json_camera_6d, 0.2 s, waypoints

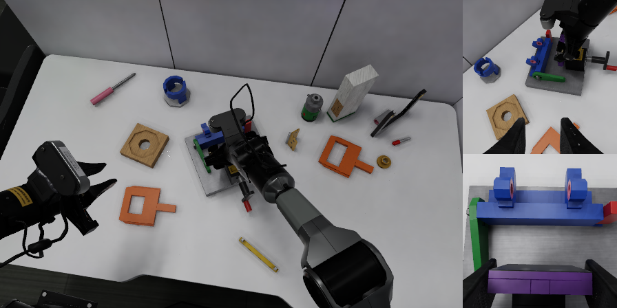R -3 -15 843, -19 -9 98, 93 -34 14, 64. L -214 37 587, 50 -25 83, 59 80 -11, 26. Camera 870, 0 -38 -92
{"right": {"position": [-0.003, -0.015, 0.843], "rotation": [-0.318, -0.937, -0.147, 0.930, -0.339, 0.145], "gripper": 0.064}, "left": {"position": [-0.214, 0.037, 0.587], "rotation": [0.637, -0.548, -0.543, 0.589, 0.800, -0.115], "gripper": 0.026}}

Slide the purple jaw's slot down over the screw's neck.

{"right": {"position": [-0.003, -0.011, 0.851], "rotation": [-0.318, -0.936, -0.148, 0.929, -0.339, 0.146], "gripper": 0.023}, "left": {"position": [-0.214, 0.037, 0.587], "rotation": [0.637, -0.548, -0.542, 0.589, 0.800, -0.116], "gripper": 0.026}}
